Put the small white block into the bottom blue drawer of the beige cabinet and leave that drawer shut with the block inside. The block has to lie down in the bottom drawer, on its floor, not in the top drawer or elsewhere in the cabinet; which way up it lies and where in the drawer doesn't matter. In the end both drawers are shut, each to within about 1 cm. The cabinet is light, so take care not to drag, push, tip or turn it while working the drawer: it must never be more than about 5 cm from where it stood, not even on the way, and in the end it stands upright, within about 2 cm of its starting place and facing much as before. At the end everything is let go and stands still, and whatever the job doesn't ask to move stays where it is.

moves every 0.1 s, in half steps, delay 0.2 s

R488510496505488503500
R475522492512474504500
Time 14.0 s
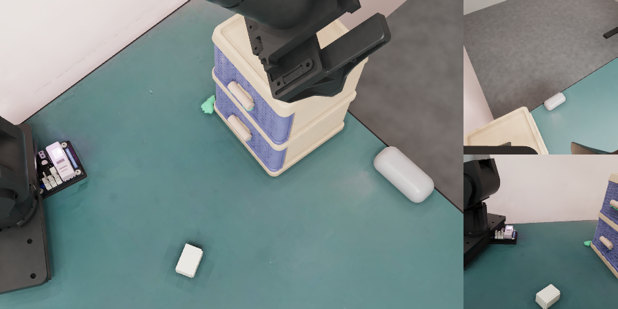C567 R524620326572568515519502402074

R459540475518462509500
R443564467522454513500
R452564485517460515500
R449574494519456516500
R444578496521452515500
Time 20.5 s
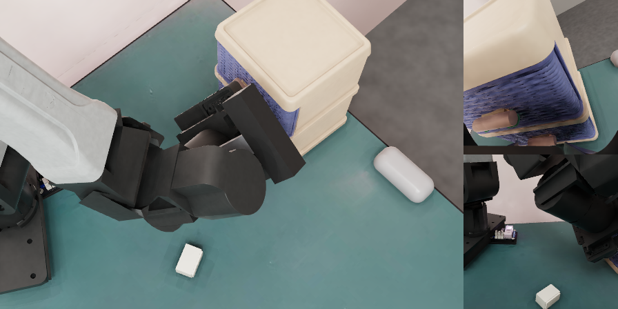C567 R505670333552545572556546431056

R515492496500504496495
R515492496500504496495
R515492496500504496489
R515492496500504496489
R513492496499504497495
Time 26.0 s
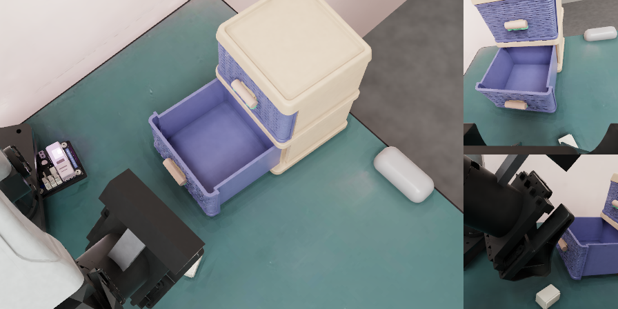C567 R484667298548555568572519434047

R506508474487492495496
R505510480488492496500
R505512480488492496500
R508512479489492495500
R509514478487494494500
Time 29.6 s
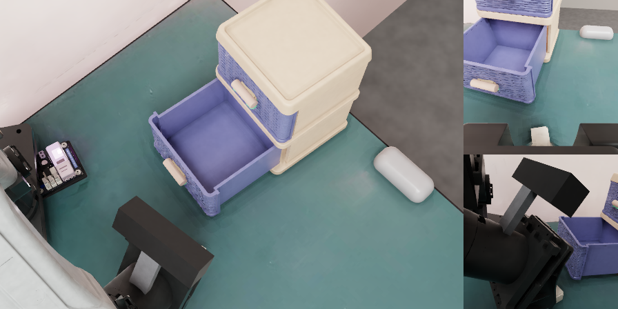C567 R491678293550554567579502439020

R498500499500500500495
R498500499500500500495
R478486516505502512495
R458472535512504522505
R449466544516504526500
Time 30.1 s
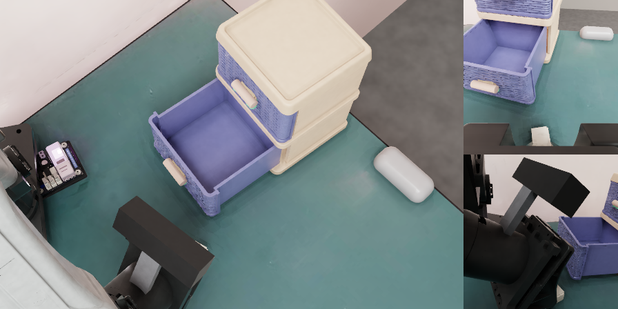C567 R491678294550554568579503439019

R438446552512508530500
R432434555510510534500
R440420553502510537500
R452418545500510540500
R488422532496508538500
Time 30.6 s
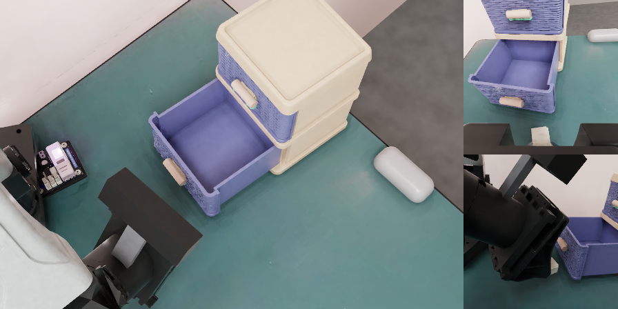C567 R485669300548555568575514435019

R523422512491510536500
R554432505485510526500
R566444506481514520500
R547466504482514513500
R550480512481516506500
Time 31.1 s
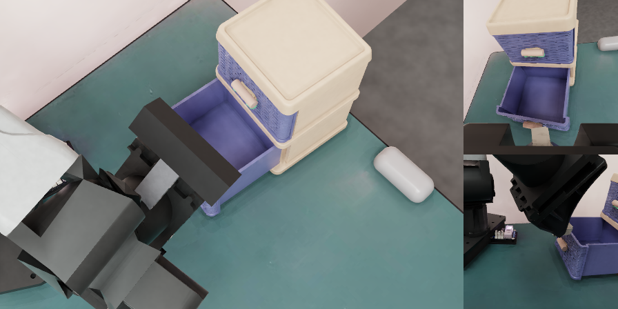C567 R488655308537564567573525436019

R554488518479514501500
R556488526479512498500
R546488510482512495500
R538496501483516494500
R529502501484514492500
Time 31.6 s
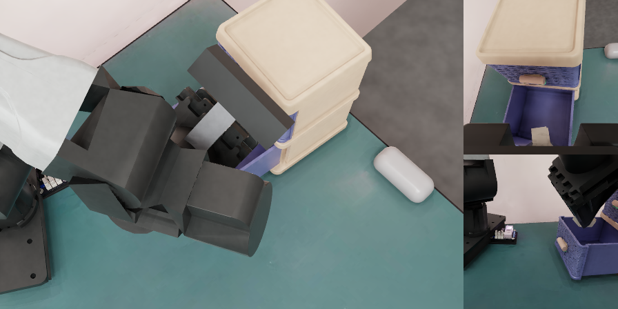C567 R494653316532571563571527434019

R523506507485510490500
R513510509487508494500
R513510502489510495500
R513506500489510495500
R513506500487508494500
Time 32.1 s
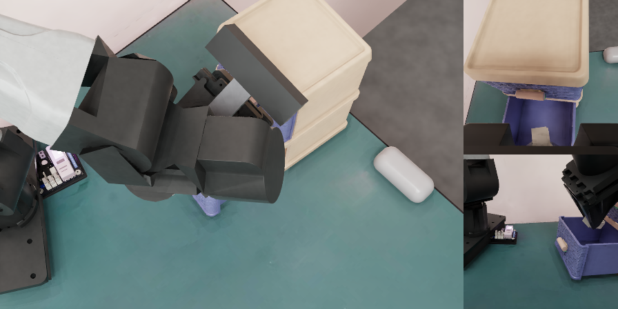C567 R497655320534573559568524431019

R513506502487508494500
R511506501490508493500
R509502496490508493500
R509498491490506493500
R510496489491504491500
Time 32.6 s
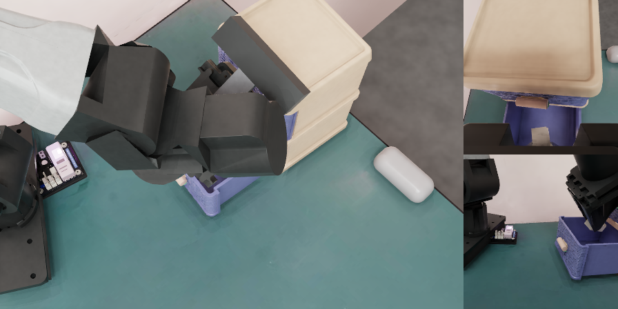C567 R498657323535575557567523429019

R508496488493504492500
R508496488493504492500
R506496487492504494500
R505496489494504495500
R504498493
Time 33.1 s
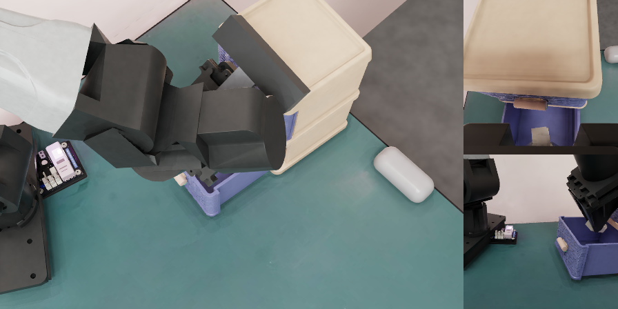C567 R499657323537575555566520428019

hold
hold
hold
hold
hold
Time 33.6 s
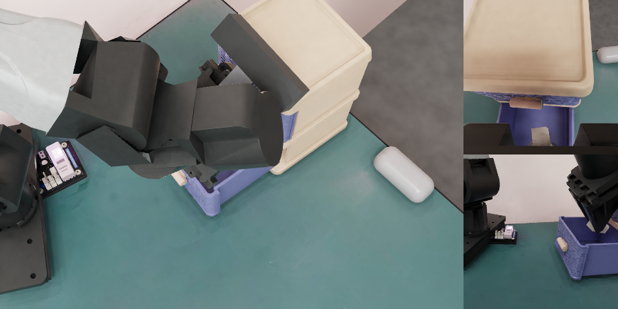C567 R499657322539576552566517427019

R520504501496508491500
R542506501490516484500
R537524507489518481500
R531538509489516481500
R519546512493514483500
R516544513494512486500
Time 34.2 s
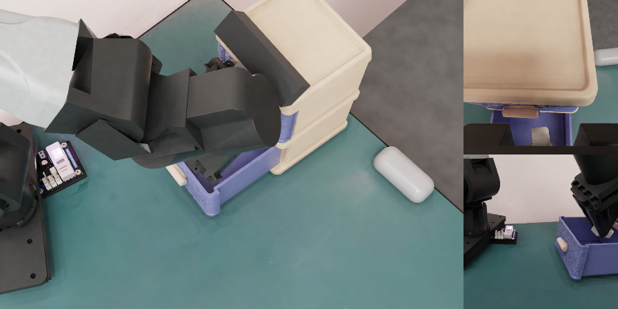C567 R502660323545576548563511423019

R520532514495508484500
R522524513496506485500
R514520512496504489500
R505522512497502496500
R503518508
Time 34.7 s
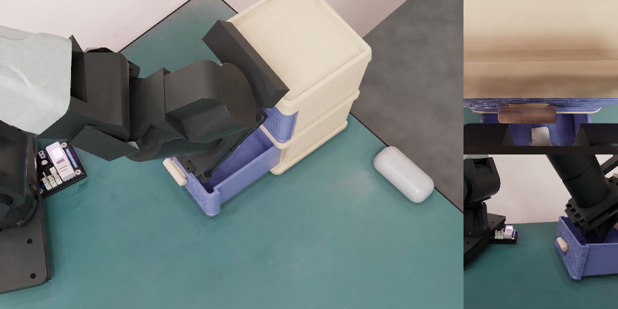C567 R501670326550575543560505420019

R503512504
R502508501499500502514
R500508500499500502513
R497510501501500503510
R497510501
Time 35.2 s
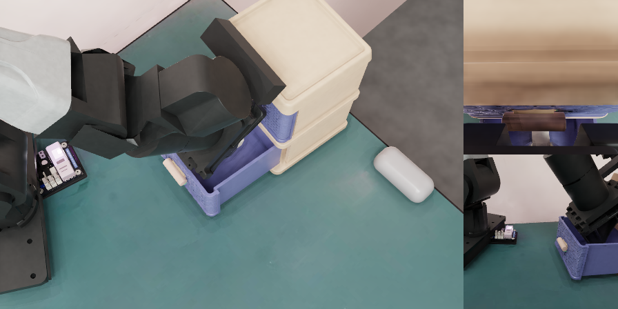C567 R501671327553574542560503420028

R497508501
R498506499
hold
R497494496501500503500
R496486496500498504500
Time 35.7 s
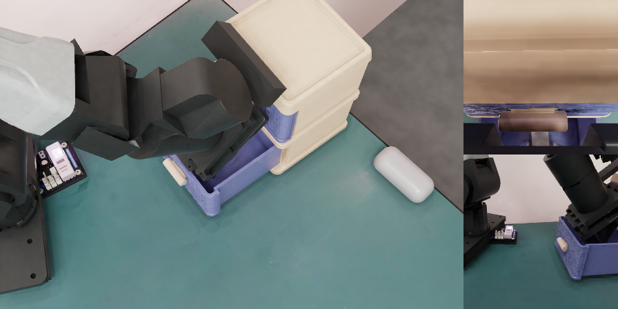C567 R501672327552575542560503420031

R490474493503496508500
R487462491504494511500
R489444490507492513500
R487434491507488513500
R481426493511484514500
R475422492512482517500
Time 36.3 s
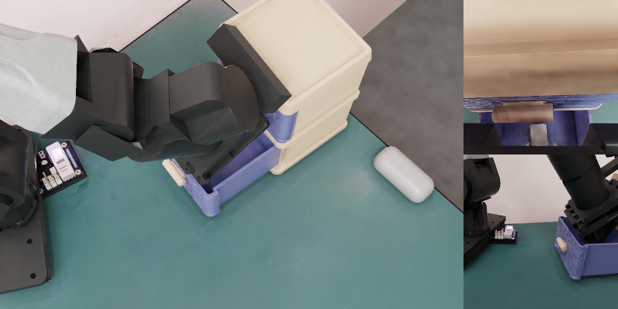C567 R500670325547578542559508419031

R461416480518480522495
R448414469523476525495
R426436460531476522489
R406460464535476520489
R410478484533476514489
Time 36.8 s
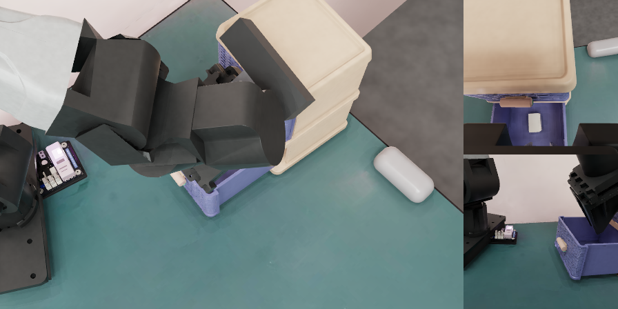C567 R499655318540578549560518422022

R415498500533480505495
R428514504530484493494
R443518507528488489496
R451532513524494488500
R470534516522496484500
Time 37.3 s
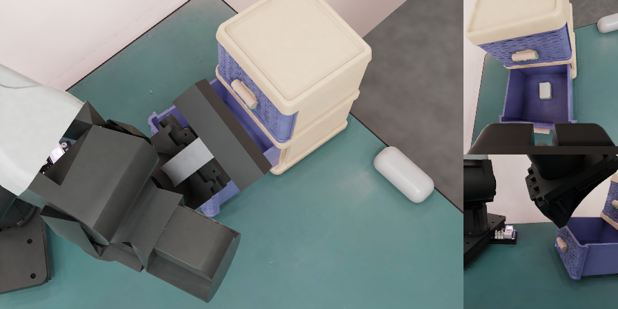C567 R485656310532572562560535428000

R480536512519500480500
R495528506513502479505
R511520505507502477500
R522516505505502476500
R524514505505502478500
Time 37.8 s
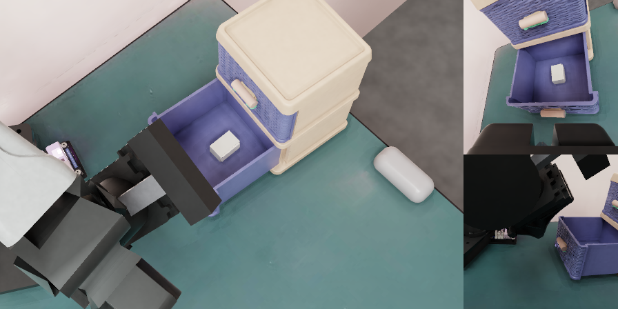C567 R477665313534563570560543432000

R525512504505502482500
R523510503505504482500
R521508504504504484500
R520508505505504487500
R518506505505504489500
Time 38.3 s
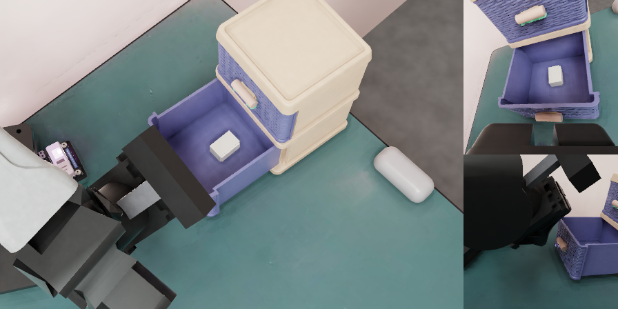C567 R478669314539560570562540432000

R518500505505504489500
R514496503505504491500
R512492504505504494500
R510490503505502494500
R509490505505502494500
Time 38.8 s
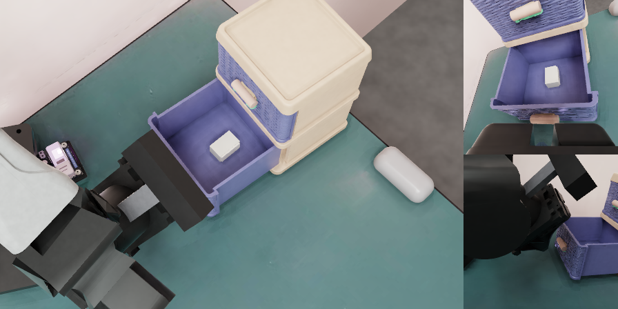C567 R479672314542558570562538431000

R507490504505502494500
R507492504
R505494503
R502496501
hold
